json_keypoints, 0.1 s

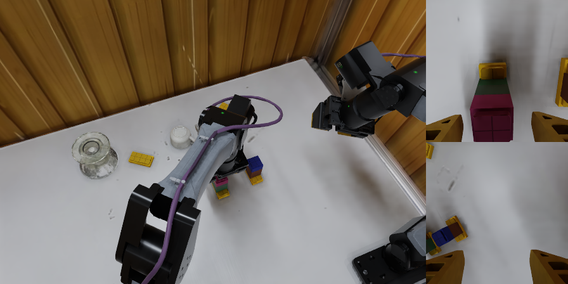R 295 -252 193, 34 7 -94, -45 -87 -22, 49. L 327 1 77, 10 -1 -99, 2 -100 1, 49. Camera 5 145 803, 49 -19 -85, -36 -93 0
{"right": {"points": [254.2, -260.1, 305.8, 310.3, -222.1, 200.9, 279.2, -282.2, 185.4]}, "left": {"points": [314.8, 1.6, 196.2, 327.9, -33.5, 77.1, 326.7, 35.2, 76.6]}}

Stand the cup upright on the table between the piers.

{"right": {"points": [254.1, -260.1, 305.8, 310.2, -222.1, 200.9, 279.2, -282.1, 185.4]}, "left": {"points": [342.8, 13.1, 243.2, 365.9, -20.7, 124.9, 362.1, 50.8, 125.4]}}
